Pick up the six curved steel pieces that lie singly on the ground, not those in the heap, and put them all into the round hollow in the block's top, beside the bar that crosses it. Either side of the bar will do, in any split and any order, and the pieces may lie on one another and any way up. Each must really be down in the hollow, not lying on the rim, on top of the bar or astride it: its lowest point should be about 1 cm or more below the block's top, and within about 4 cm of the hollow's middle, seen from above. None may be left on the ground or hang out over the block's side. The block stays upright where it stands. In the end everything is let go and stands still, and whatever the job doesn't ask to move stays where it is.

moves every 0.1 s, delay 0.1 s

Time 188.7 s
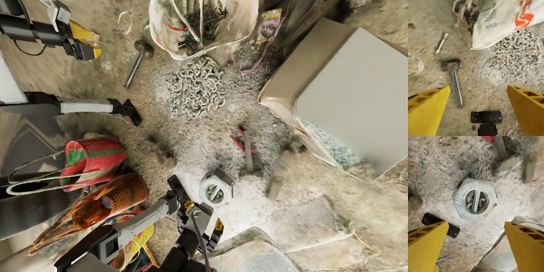C612 R464602182507598519594500465093 L359574342538587531561502421094

hold
hold
hold
hold
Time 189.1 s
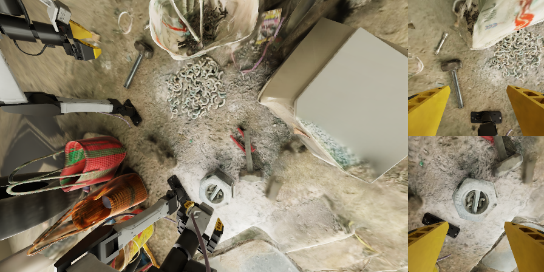C612 R464602182507598519594500465093 L359574342538587531561502421094

hold
hold
hold
hold
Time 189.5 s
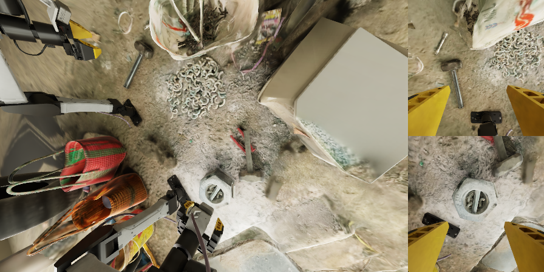C612 R464602182507598519594500465093 L359574342538587531561502421094

done
